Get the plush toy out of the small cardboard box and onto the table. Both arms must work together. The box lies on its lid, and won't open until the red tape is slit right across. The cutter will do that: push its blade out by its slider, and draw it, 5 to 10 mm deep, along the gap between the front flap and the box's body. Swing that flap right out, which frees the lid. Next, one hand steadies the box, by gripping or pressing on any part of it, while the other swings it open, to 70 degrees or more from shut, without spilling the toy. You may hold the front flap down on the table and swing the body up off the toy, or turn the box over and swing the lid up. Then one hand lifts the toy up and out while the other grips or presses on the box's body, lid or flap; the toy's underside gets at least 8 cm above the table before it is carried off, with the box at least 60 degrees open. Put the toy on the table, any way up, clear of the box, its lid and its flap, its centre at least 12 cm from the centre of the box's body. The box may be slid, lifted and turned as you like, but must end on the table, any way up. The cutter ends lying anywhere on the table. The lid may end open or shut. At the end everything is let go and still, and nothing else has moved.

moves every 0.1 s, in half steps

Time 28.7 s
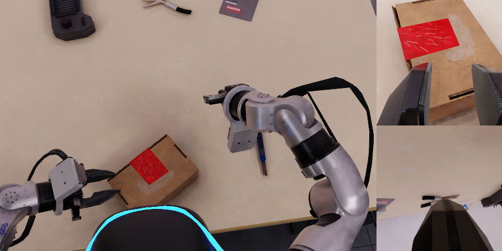C566 R513673344468571563406481473000e556645283 L468675297585543530534499406029e416651241

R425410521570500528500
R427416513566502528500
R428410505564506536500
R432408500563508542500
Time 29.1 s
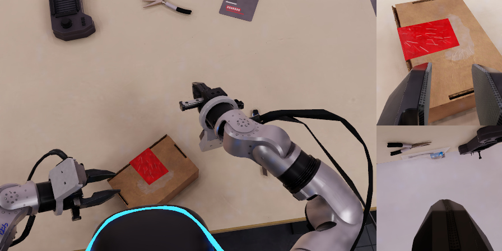C566 R500665344459541582409477466000e555652280 L468675297585543530534499406029e416651241

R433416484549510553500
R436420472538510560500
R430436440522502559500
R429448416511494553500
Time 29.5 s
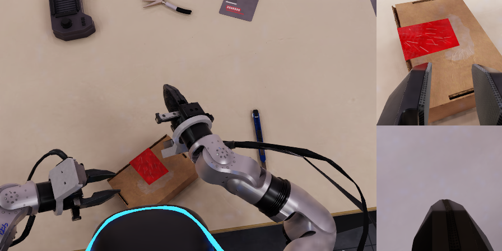C566 R487656336453513587419454463000e549663277 L468675297585543530534499406029e416651241

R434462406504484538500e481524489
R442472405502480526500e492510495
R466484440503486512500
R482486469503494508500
